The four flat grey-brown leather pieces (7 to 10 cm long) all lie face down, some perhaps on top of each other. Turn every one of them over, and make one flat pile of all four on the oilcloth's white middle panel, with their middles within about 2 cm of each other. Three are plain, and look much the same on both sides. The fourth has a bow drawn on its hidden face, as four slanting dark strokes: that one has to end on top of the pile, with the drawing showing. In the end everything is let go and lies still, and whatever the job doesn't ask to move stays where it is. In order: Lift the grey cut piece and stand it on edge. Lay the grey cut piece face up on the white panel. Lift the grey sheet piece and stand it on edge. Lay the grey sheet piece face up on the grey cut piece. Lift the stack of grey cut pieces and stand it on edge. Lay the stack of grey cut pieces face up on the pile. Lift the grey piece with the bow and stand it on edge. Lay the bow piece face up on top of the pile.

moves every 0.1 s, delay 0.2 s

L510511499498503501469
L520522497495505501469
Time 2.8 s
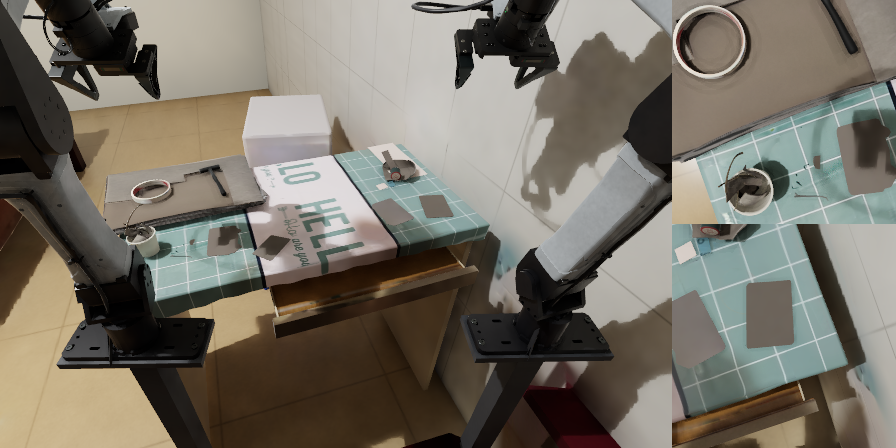C538 R561551405497587550600501504098 L410555401500589545600498503098

L525526496494506501484
L527525497496506502500
L526524498497505503500
L524522498498504502500
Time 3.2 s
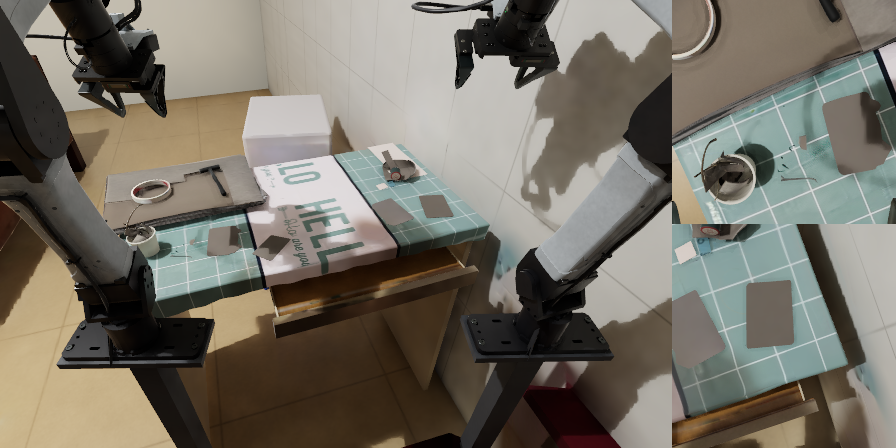C538 R561551405497587550600501504098 L416563399503593537600498496068

L524523499497504502500
L524524500497503502500
L524523500497504502500
L525525500496504502500
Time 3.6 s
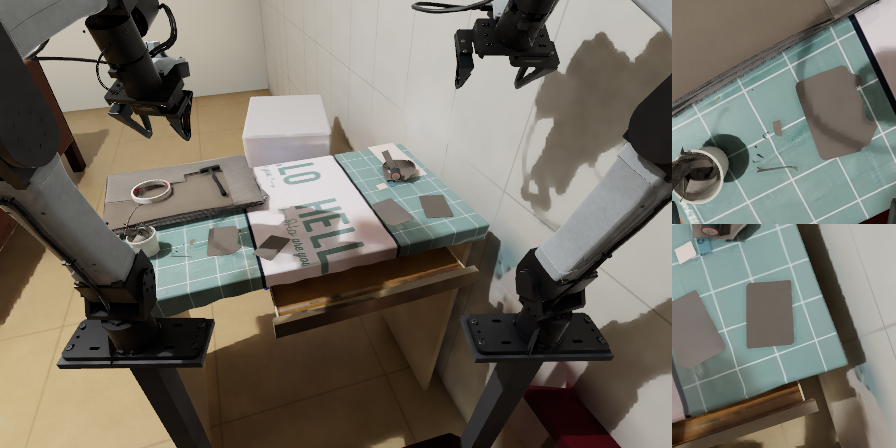C538 R561551405497587550600501504098 L425572398504595530599500487068

L526527500496504502500
L525528500495504502500
L525530500494504502500
L526530500494503502500
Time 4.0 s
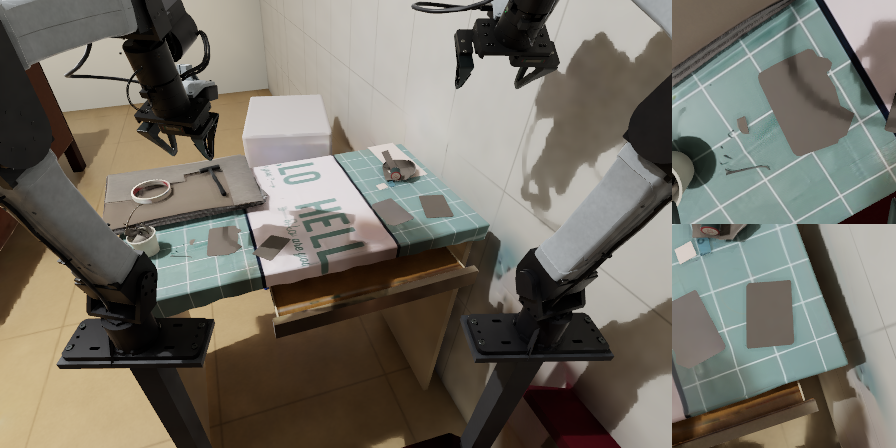C538 R561551405497587550600501504098 L434581396504597525598501478068

L525529500495503502500
L526530499495504502500
L527530499495504502500
L526529499494504502500
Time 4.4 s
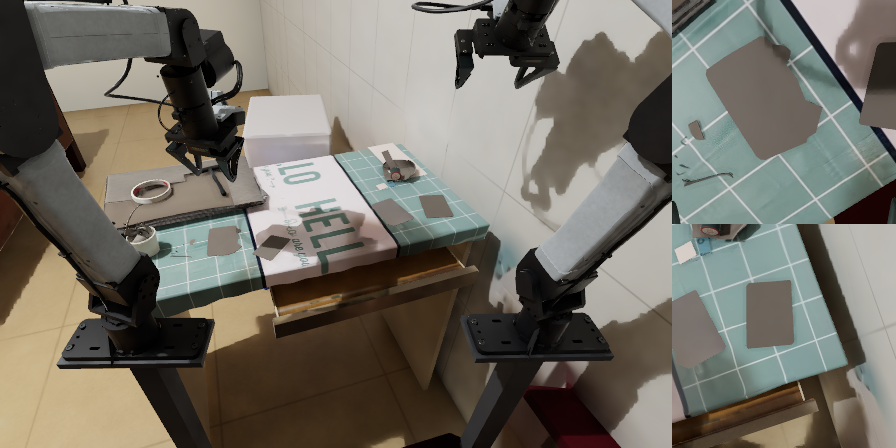C538 R561551405497587550600501504098 L444591395504599516596501470068

L527530499494504502500
L526530498494504502500
L525529497494504502500
L517520498496502501500
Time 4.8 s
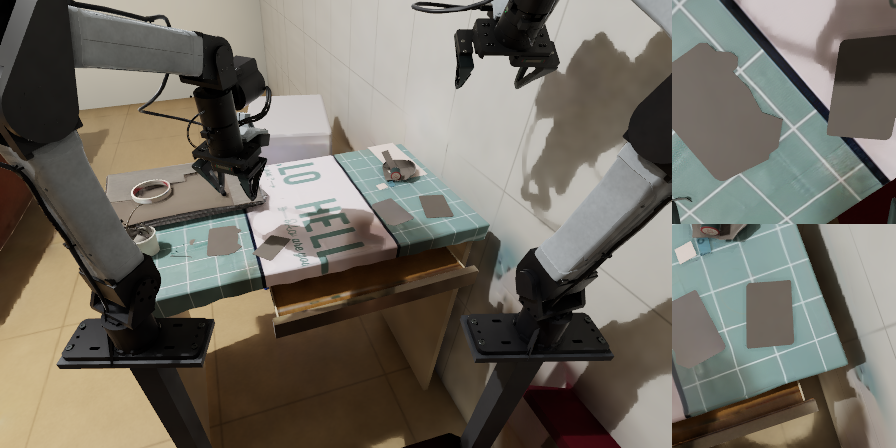C538 R561551405497587550600501504098 L452600395502599510593501464068

L514517498496502500500
L513514497496501500500
L514516495495502501500
L513515494495502501500
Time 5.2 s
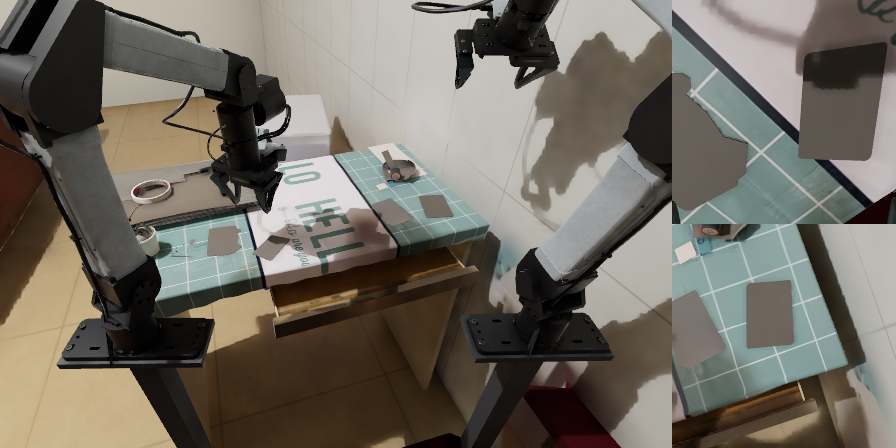C538 R561551405497587550600501504098 L457606395501600507592502460068

L510511495496501500500
L509509496497501500500
L508509496496500500500
L508509495496501500500
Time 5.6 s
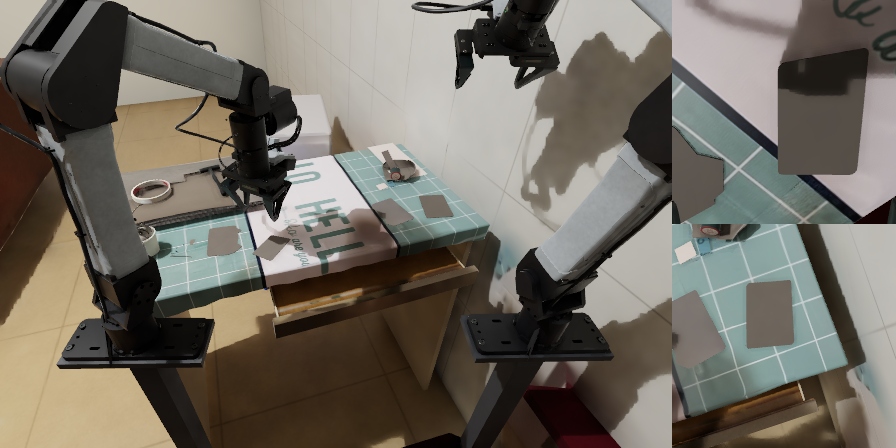C538 R561551405497587550600501504098 L461610395500600504590501457068

L508509495496501500500
L508506496497500500500
L506505496497500500500
L504503496
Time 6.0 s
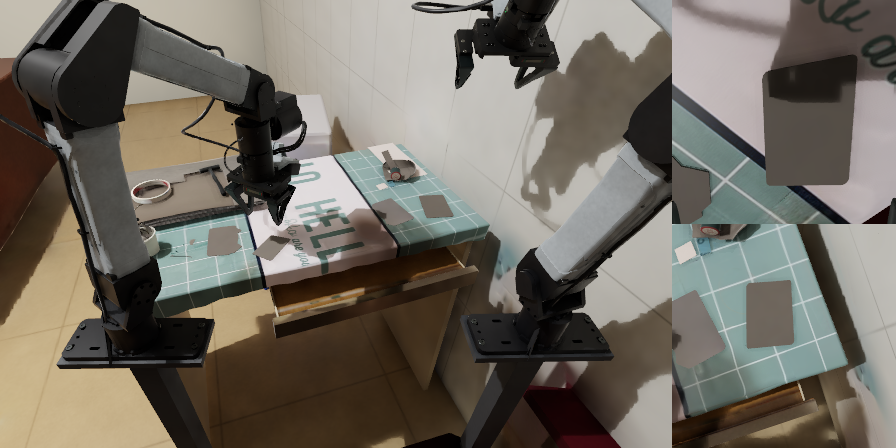C538 R561551405497587550600501504098 L462612394500600502590501455068

L503501497
L502501497
L502501497
L502500497
L502499499
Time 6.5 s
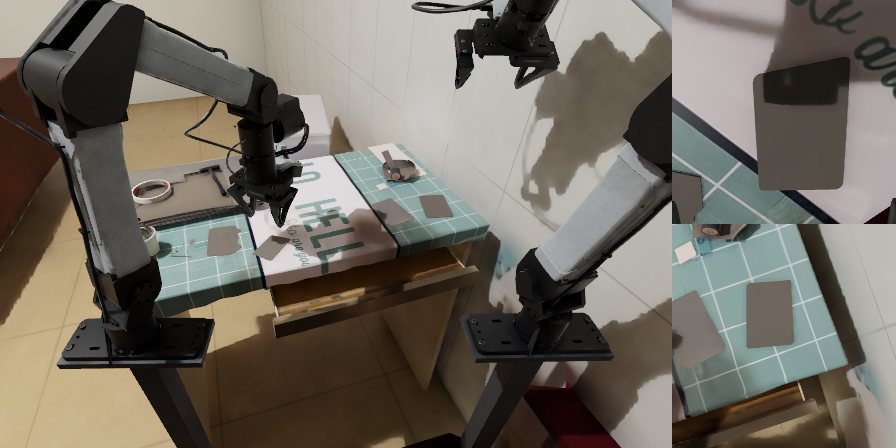C538 R561551405497587550600501504098 L463613394500600501589501455068

L502499500
hold
hold
hold
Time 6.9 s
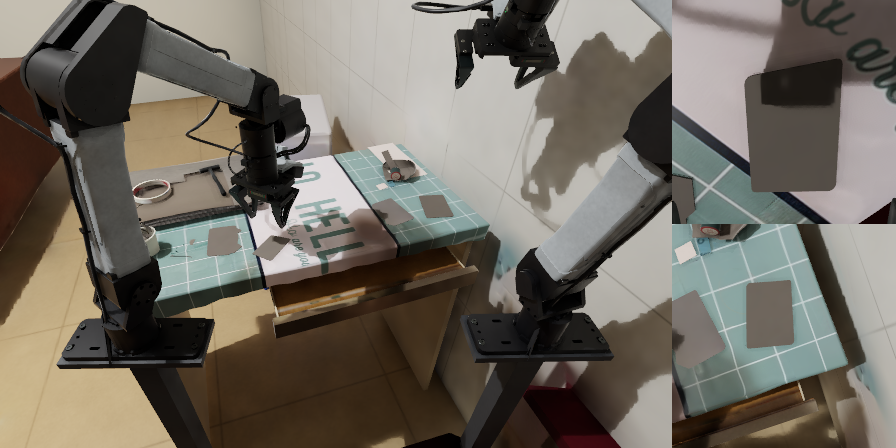C538 R561551405497587550600501504098 L464614394501600501590500456068

hold
L501511501
L504522503
L506530504
L506531504
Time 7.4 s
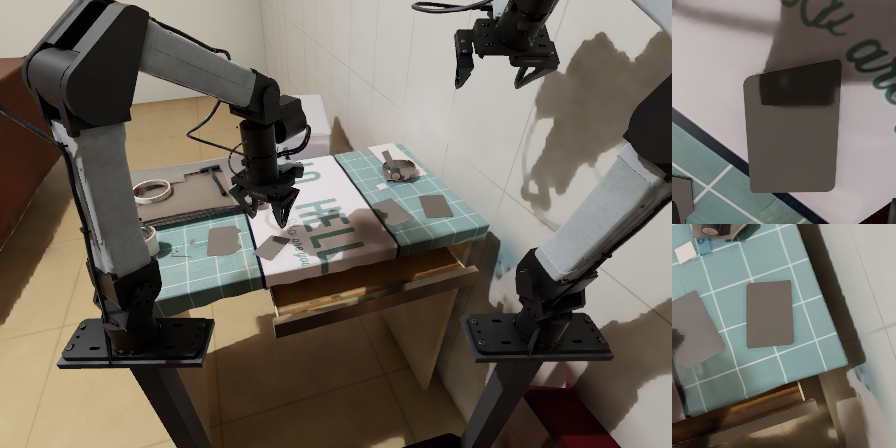C538 R561551405497587550600501504098 L464614394500600500590500456068

L505527504
L503518504
L501516503
L500515501
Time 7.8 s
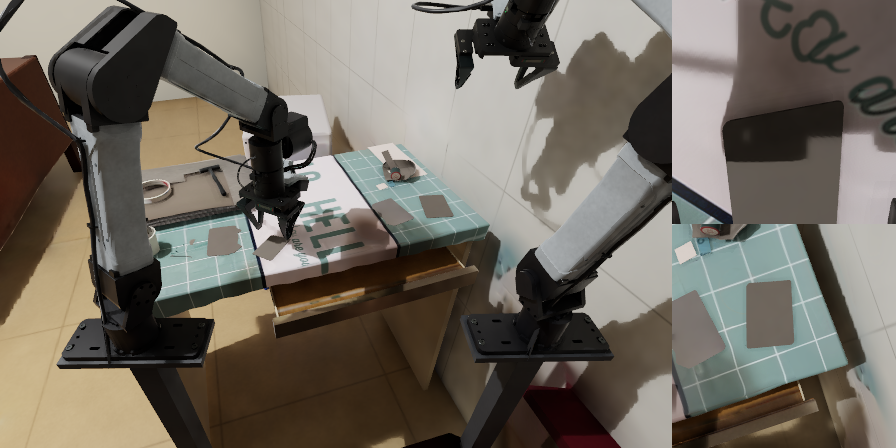C538 R561551405497587550600501504098 L466622395500600499590500455068

L499515499
L498515498
L498514498
L498513498
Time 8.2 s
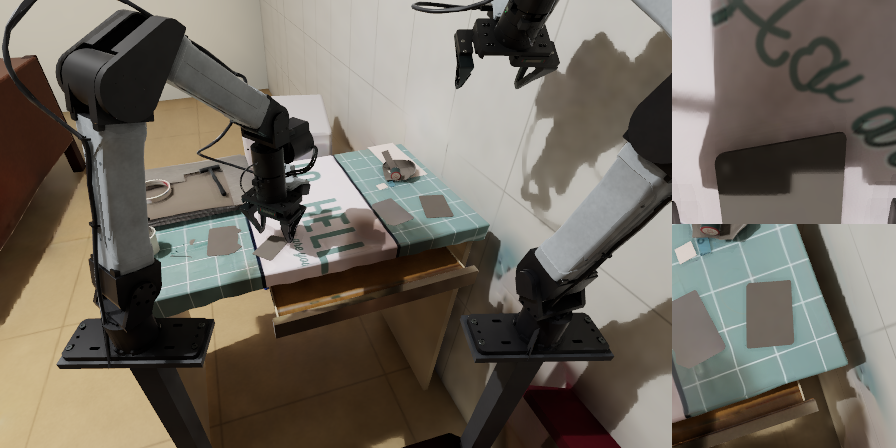C538 R561551405497587550600501504098 L467625396500600500590500456068

L498513498
L498512498
L498512498
L497510497
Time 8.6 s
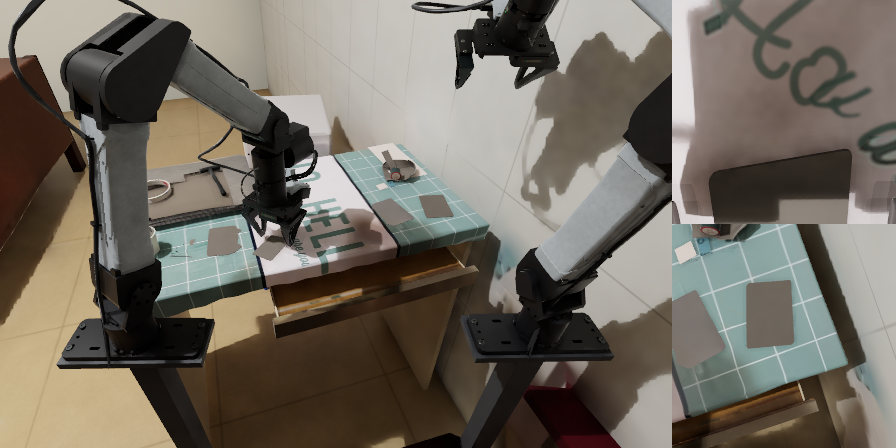C538 R561551405497587550600501504098 L467628396501600500590500456068

L497508497
L497507497
L497506497
L497506497
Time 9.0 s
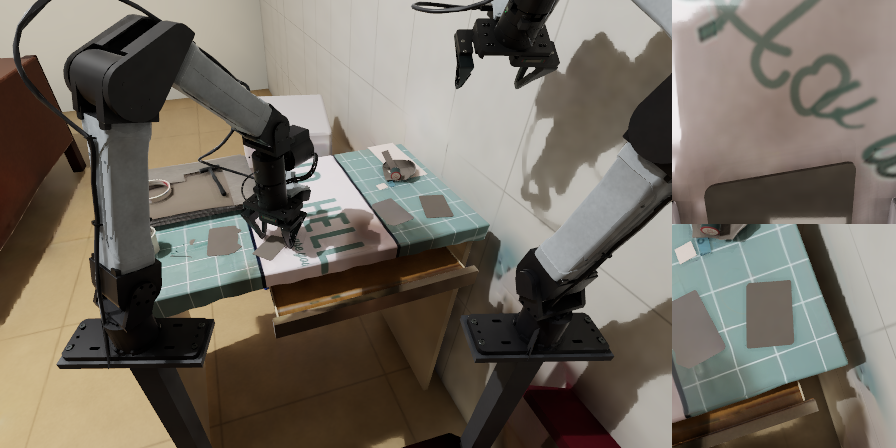C538 R561551405497587550600501504098 L467629396501600500590500456068

L497506496
L497505497
L497504496
L496505496
R491506504498498507495 L496505496499499501495
R482513508496496514495 L496504496499499501495
R473518511494494520492 L496504496499499501492
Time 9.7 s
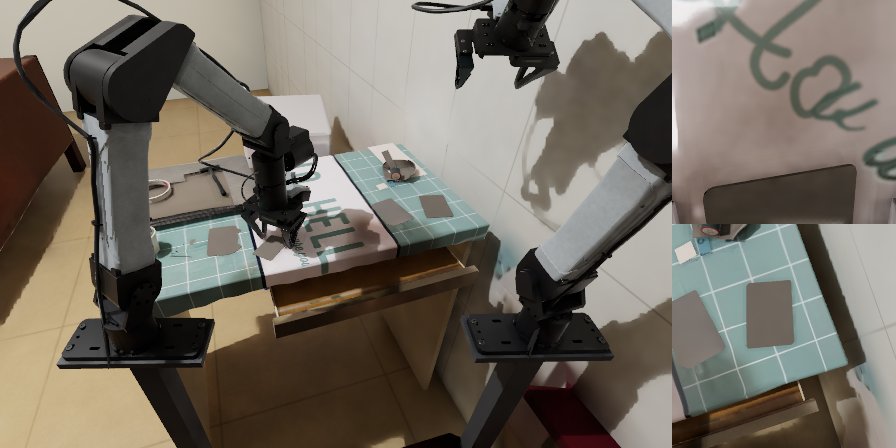C538 R561551405496587550600502504097 L467629396501600501590499456066

R469520514493493524492 L496504496499500501492
R466518515494493526492 L496504496499500501492
R464516515494492527492 L496504496499500502492
R463514514495492527495 L496497497499500502492
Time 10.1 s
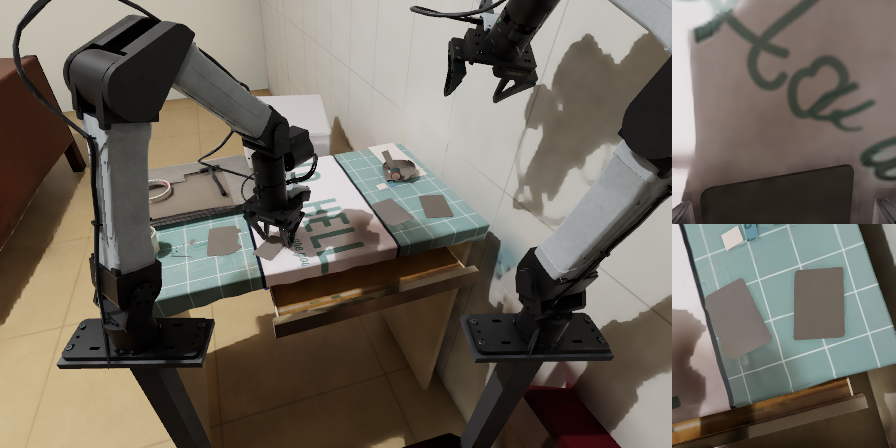C538 R555557408480588543598518507087 L467629396501600501590499456056

R463513514495492528500 L497490497499500501492
R464513514495492528500 L503483504498498494492
R464512515495492528500 L508477510496497487492
R464511515495492528500 L514471518496495480492
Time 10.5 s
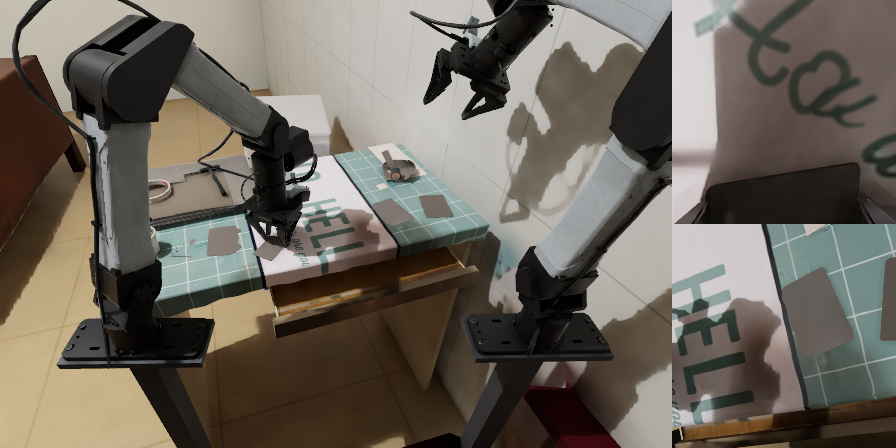C538 R546564411457584534590542511081 L467629396501600500590499456045

R464511515495492529500 L519467524497495475495
R465510514495493529500 L522466524497496473495
R466509514495493529500 L524465522497497472506
R466507514495493529500 L525465522497497471500
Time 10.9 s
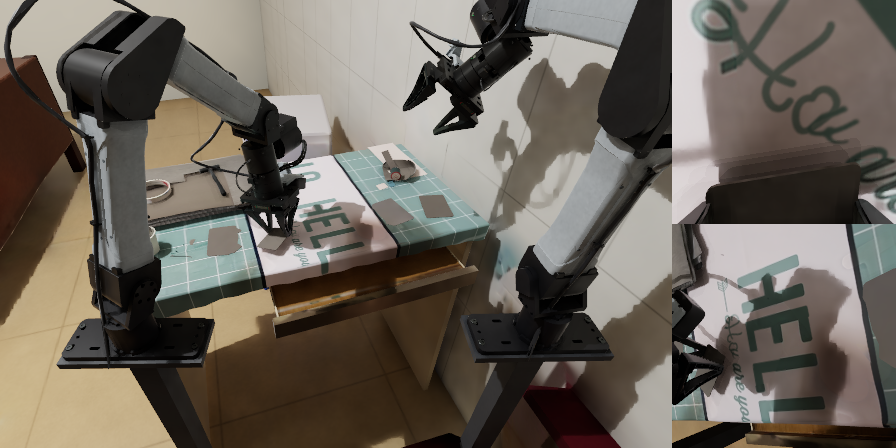C538 R536571415436573524576563511081 L468625400517598495592483464044

R466506515495492529500 L526466522496497471500
R467506514495492529500 L526468522496497471500
R466506514496492530500 L526469523496497471500
R467505512496492530500 L525468522496497471500
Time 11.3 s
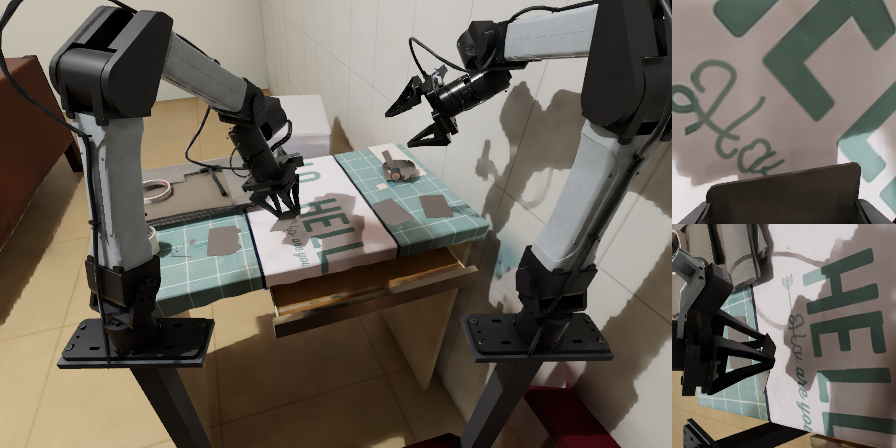C538 R527578419419557516558581508081 L474618406541591494586459471044

R466504512496491530500 L525466524497496470500
R465501512497491530500 L525464527498496470500
R466500512497490530500 L525463528498495469500
R468499512498490529500 L525462529498495469500
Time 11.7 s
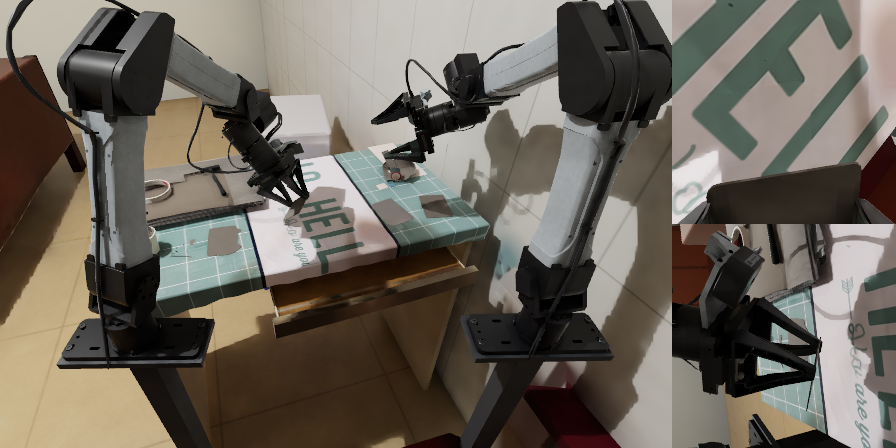C538 R519585423407535509535593502081 L479613411562578490575437479044

R469497512499490529500 L524461529498494469500
R478489507502492522500 L524459530499494469500
R485485502504493517500 L523458531499494468500
R491484497505494511500 L522458531499495468500
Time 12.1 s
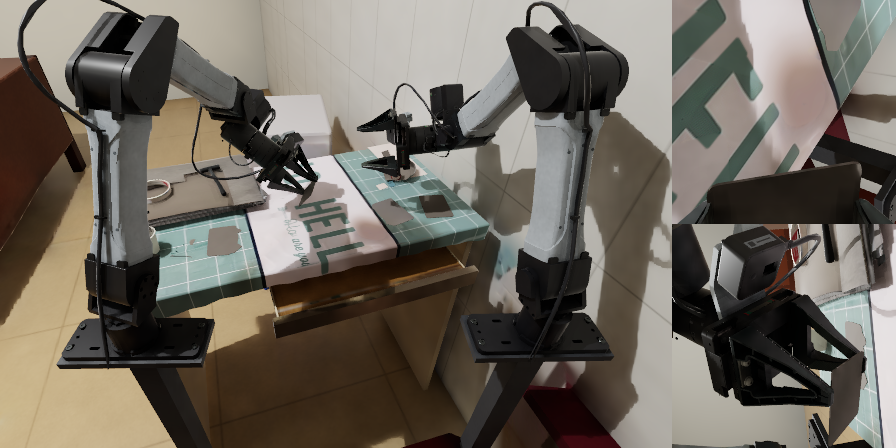C538 R510591428401513503512599495081 L484607417580560492559420489044

R496484494505496507500 L520460530499495468500
R498486494505497504500 L519462528498495469500
R498493495503498502500 L518461528499495469500
R489497495502498501500 L516459527501496471500
